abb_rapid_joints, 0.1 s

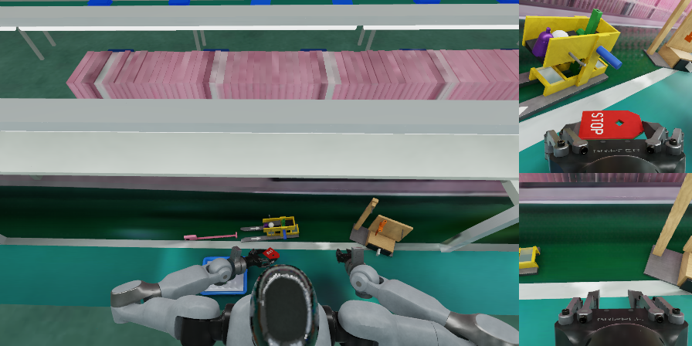R joints -14 -7 -60 144 99 -11 48, 343 -315 166, 63 -3 -78, -2 -100 3, 38. L joints 50 -27 38 -118 -72 9 -5, 345 11 70, 42 -74 -53, -63 -66 42, 82. Camera -81 37 1383, 57 3 -82, 2 -100 -2
T_ROB_R: MoveAbsJ [-13.5,-7.5,-60.3,143.6,99.0,-11.2,48.2], vmax, fine, tool0;
T_ROB_R: g_MoveTo 37.6;
T_ROB_L: MoveAbsJ [49.6,-27.3,37.5,-117.8,-71.5,8.9,-5.5], vmax, fine, tool0;
T_ROB_L: g_MoveTo 81.9;

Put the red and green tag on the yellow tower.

T_ROB_R: MoveAbsJ [-13.0,-4.8,-59.6,144.1,99.8,-13.2,49.2], vmax, fine, tool0;
T_ROB_R: g_MoveTo 38.4;
T_ROB_L: MoveAbsJ [48.9,-27.3,36.5,-117.4,-75.8,10.5,-4.6], vmax, fine, tool0;
T_ROB_L: g_MoveTo 76.8;
